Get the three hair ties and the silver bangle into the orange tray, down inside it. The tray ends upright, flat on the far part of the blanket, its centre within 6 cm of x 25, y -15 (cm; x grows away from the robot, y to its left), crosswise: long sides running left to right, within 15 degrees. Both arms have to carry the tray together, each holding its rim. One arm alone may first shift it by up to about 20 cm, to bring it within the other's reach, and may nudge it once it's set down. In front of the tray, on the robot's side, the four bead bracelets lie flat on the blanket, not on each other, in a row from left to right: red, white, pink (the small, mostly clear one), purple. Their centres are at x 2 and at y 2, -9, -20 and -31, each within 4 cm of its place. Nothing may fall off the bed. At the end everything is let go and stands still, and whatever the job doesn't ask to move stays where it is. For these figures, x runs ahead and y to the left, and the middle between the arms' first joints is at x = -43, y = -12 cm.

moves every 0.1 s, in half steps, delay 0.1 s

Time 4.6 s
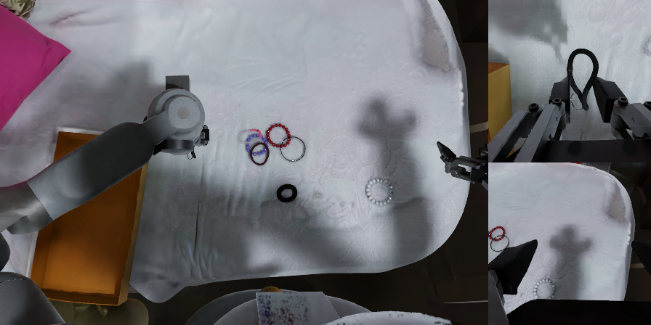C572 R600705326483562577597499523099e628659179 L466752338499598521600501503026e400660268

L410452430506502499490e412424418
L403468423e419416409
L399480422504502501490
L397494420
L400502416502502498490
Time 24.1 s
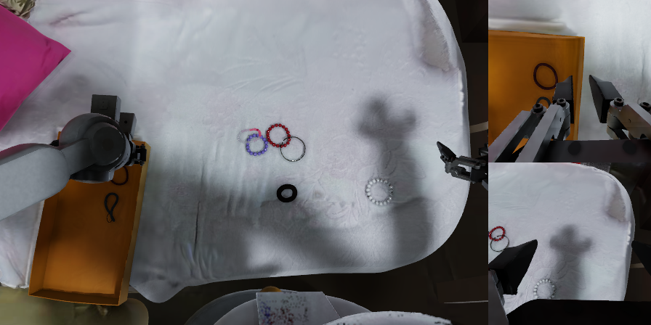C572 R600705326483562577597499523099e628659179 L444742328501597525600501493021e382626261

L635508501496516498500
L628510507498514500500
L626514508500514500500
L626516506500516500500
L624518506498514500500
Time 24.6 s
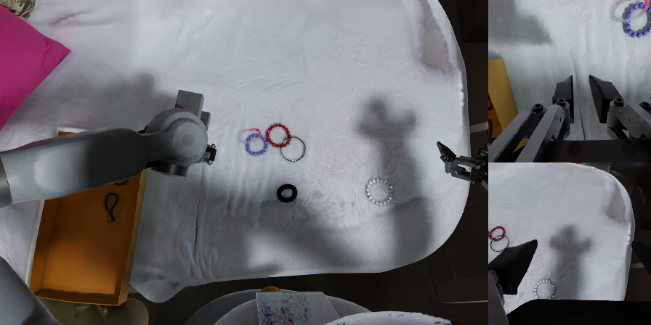C572 R600705326483562577597499523099e628659179 L478745329505597523598501478021e399636281

L624518508498514500500
L622516510498514500500
L622516508498514502500e599542545
L622516510500512502500e604540538
L616516509498512500500
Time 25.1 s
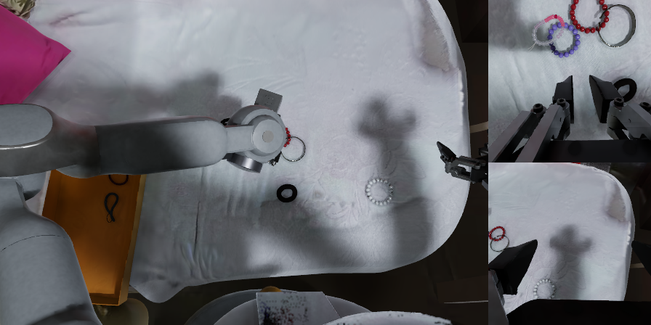C572 R600705326483562577597499523099e628659179 L511749330507598520593500464021e423645296

L604516509498512500500
L573512512500506500500
L550508506500504500500
L522502505
L508498501
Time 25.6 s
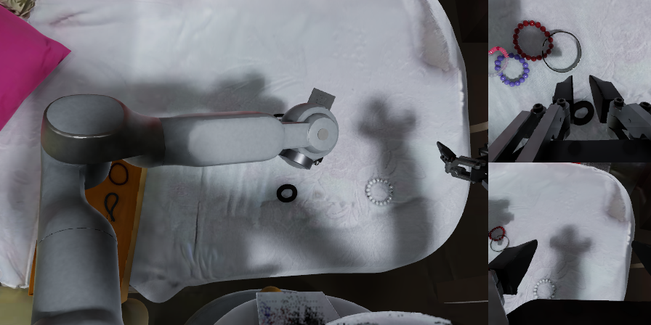C572 R600705326483562577597499523099e628659179 L531753332509598519590500457021e442650301

hold
hold
L512538520
L519576537
L506580529
L497562522
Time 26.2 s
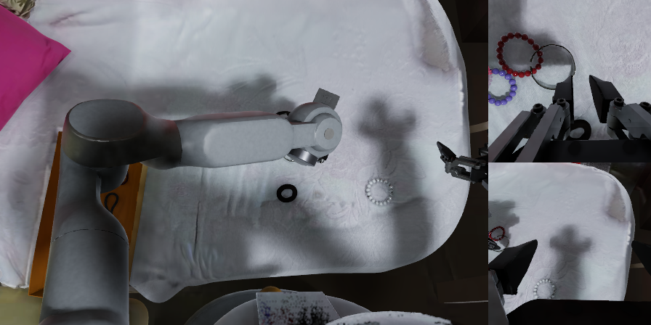C572 R600705326483562577597499523099e628659179 L535761336510598519590499456021e448653301

L498540512
L499526504
L498512502500500502479
L500504500500500500479e507492505
L500502498500500500488e505490505
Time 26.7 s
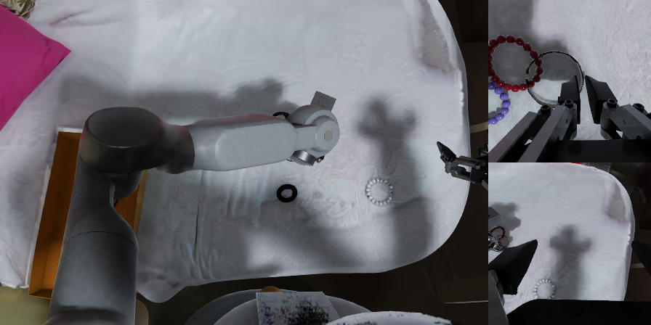C572 R600705326483562577597499523099e628659179 L535769338509598519590500457007e452656300

hold
hold
hold
L500466500
L498432500
L486420500
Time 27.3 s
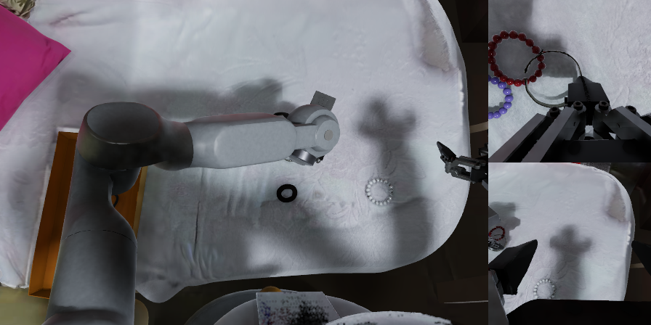C572 R600705326483562577597499523099e628659179 L534765338508598519591501458002e451654301

L471428494
L479460493
L502484496
L507496495
L504498499
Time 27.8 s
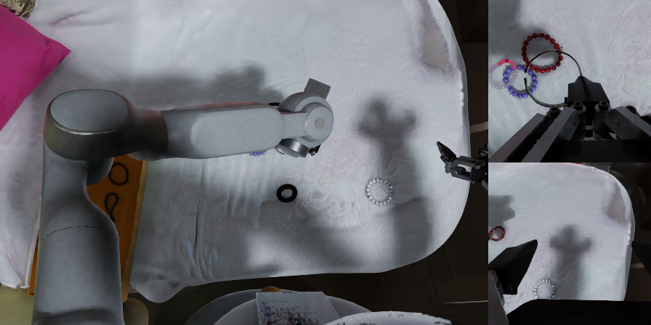C572 R600705326483562577597499523099e628659179 L529754337509598519591500457002e442647302

L502498498
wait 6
L459494491500496500499
L416488479500490500499
L388484473502486500499
L390484463502488498499
L386484461502490498499
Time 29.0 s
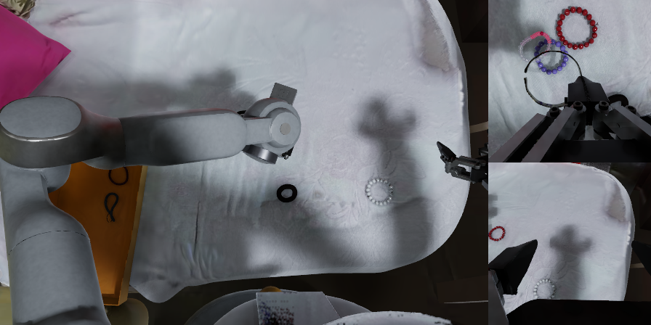C572 R600705326483562577597499523099e628659179 L511752334507598521594500465002e426645297

L386482463502488500499
L388482463500488500499
L386484465500488498499
L385484467502486498499
L386484465502486500499
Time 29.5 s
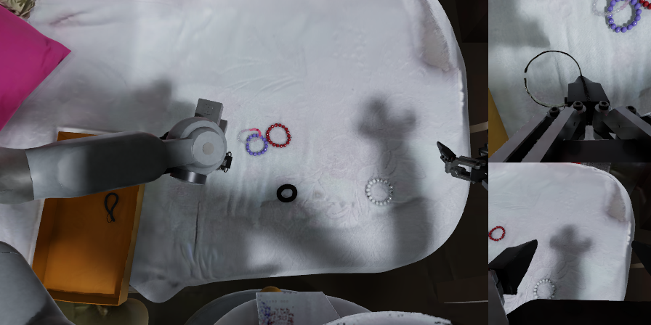C572 R600705326483562577597499523099e628659179 L479748326505597523597501478002e400638281

L388484465500488498499e420480401
L385484467500488498499e425480393
L383490467502486498499
L385492467502486498499
L384498463500486500499
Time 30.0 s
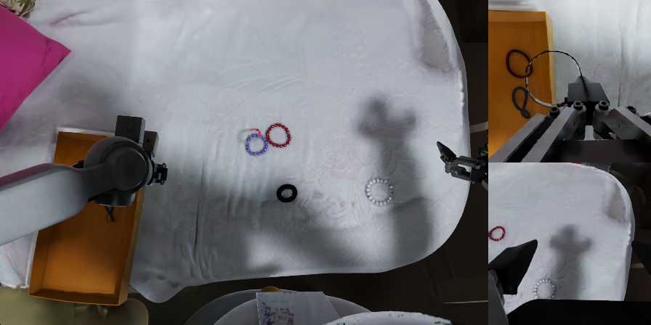C572 R600705326483562577597499523099e628659179 L448744318502597525600500490002e381630256

L384502465500486500499
L381508466500490500499
L377516468500494500499
L399556473
L420592478
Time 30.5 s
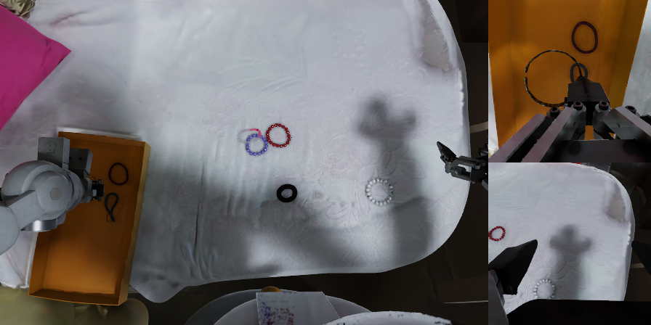C572 R600705326483562577597499523099e628659179 L418746311501596527600499498002e374623234

L456602482
L475596491
L493570495e509540527
L489550493e507532511
L494524499500498502518
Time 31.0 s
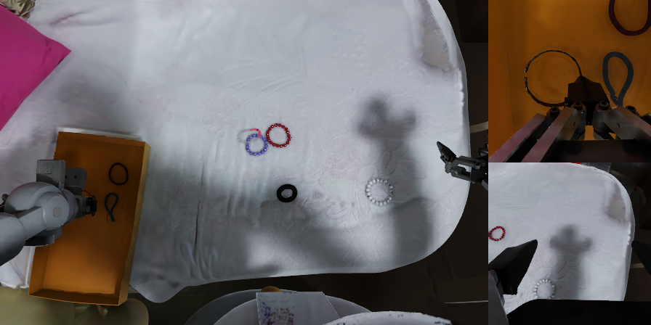C572 R600705326483562577597499523099e628659179 L411767308501597526600500499002e375629239

L498510502500500502518
L498502504500500500514
hold
hold
hold
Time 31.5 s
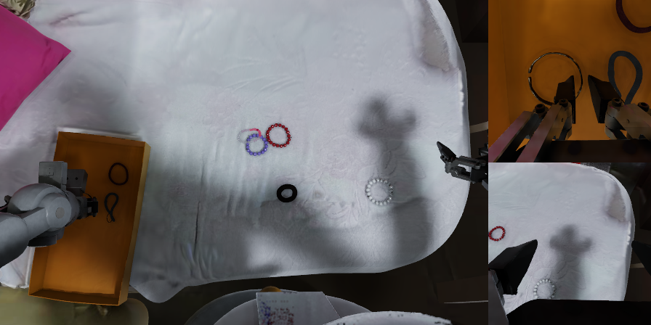C572 R600705326483562577597499523099e628659179 L410769308500597526600500499019e375630239

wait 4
L500458500
L500414500
L525388507
L554386505
L596420502502506498500
L623454504502510498500
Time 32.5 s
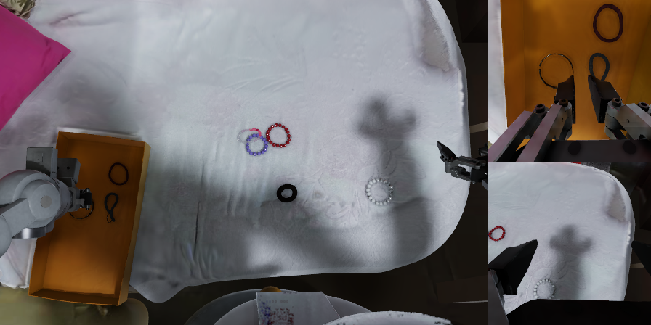C572 R600705326483562577597499523099e628659179 L415748308499597525600501500019e374624232

L640482496499514496510
L633492501498514498510
L631500499498512500519e527562572
L631502499500512500514e535570573
L632508493498512498520
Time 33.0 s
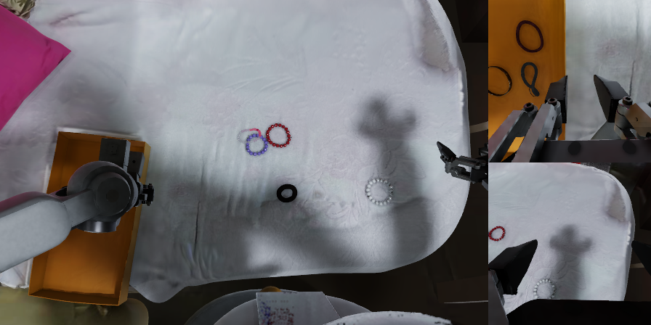C572 R600705326483562577597499523099e628659179 L448744309501597524599501490035e379634248

L628510494498512498514
L624512496498512500520
L621514498498512500514
L621516498498510500510
L619516497498510502500e590566566
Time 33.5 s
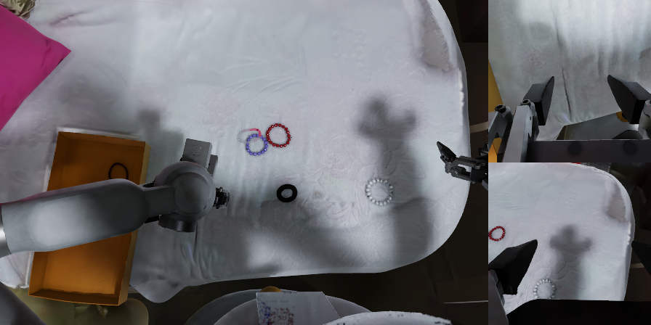C572 R600705326483562577597499523099e628659179 L482747308505597522598500479063e395650269

L619516499498510502500e597560559
L619516499498510500500
L609516502498508502500
L597516500498508502500
L568514503
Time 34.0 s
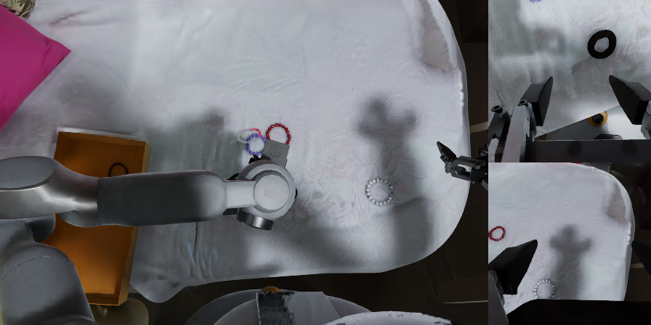C572 R600705326483562577597499523099e628659179 L514750307507598520595499469065e419663285

L542512499500504502500e546492530
L516508500e523484523
L501502506
L494502501
L496502499
